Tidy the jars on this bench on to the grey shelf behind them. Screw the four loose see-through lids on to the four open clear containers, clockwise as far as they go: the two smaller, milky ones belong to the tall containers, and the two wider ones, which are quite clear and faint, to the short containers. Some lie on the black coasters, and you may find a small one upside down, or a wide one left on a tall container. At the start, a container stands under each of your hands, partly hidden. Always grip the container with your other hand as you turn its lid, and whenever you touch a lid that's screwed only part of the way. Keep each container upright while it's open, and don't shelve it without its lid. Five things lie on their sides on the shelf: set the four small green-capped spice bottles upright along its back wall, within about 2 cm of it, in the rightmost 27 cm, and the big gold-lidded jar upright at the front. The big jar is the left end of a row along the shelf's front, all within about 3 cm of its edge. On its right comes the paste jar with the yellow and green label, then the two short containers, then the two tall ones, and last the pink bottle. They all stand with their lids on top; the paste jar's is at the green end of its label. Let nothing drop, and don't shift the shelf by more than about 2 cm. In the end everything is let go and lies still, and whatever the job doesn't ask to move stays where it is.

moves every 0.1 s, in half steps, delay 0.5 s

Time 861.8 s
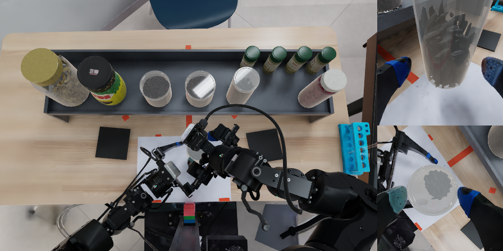C579 R502664269459586530558499582061e575626237 L501687267576515563564501423085e433645205

R543462522 L471488502496490505500
R557456538504506500490 L466488502493488506500
R555456539504508500490 L471486502494488504500
R557456538503508499490 L471488502494490504500
R559458539503508499490 L472488502493490506500
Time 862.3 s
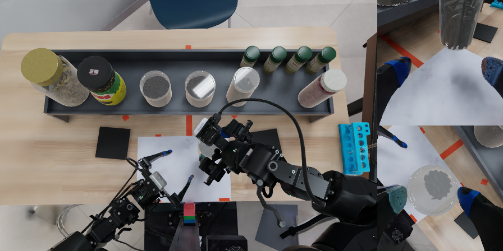C579 R509660270460587528559500581061e580622234 L493686261574518565566500425085e426640200

R558460541503508499490 L470488503495488506500
R560462542503508499490 L469486501496488505500
R558462541503508499490 L467488500494490504500
R563470539503512499490 L467488500493490506500
R566476538502512501490 L464486501493488506500
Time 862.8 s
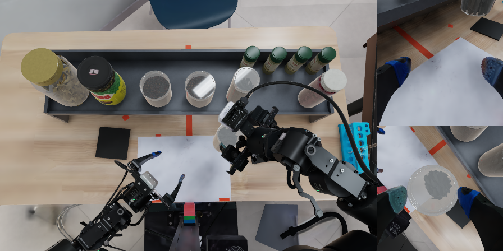C579 R521651277460587529561501579061e585614230 L485684261567525570572498431085e421635197

R563482534502512501490 L470486499494490504500
R561488540502514501490 L465486499493488506500
R560494546500514500490 L461486499492486507500e486470487
R543496536500510500490 L471488500495492506500e490478489
R530494545 L474490499494490504500
